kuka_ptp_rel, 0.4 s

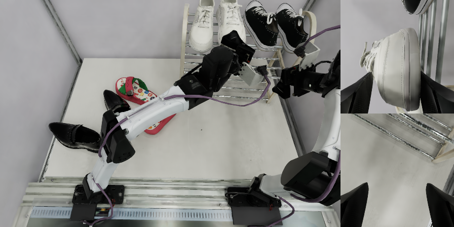R joints -28 81 88 -56 -39 -39, 342 -384 297, 74 31 -59, 42 -91 4, 68. L joints -59 125 127 -3 -22 90, 410 -177 429, 80 -60 1, 0 -2 -100, 50. Camera -119 15 861, 51 1 -86, 2 -100 -1

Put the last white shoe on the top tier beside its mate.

R: PTP_REL {A1 3.83, A2 -3.14, A3 -0.02, A4 4.91, A5 7.15, A6 21.22}
R: GRIP(76.9)
L: PTP_REL {A1 1.16, A2 -0.83, A3 -6.44, A4 5.35, A5 1.30, A6 -0.34}
L: GRIP(9.2)
